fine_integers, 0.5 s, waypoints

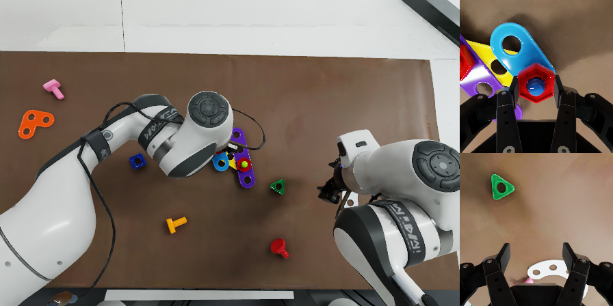R 489 -273 132, 0 0 -100, 87 -50 0, 74. L 589 41 49, -1 0 -100, 30 95 -1, 44. Camera 459 14 760, 15 -2 -99, 0 -100 2
48948,-27296,13162,27187,15669,-57,7379,58907,4125,4877,-4810,-30911,52,4411

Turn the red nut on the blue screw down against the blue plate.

48956,-27287,13179,27203,15609,-53,7399,59454,4185,4662,-4789,-31008,13,7399
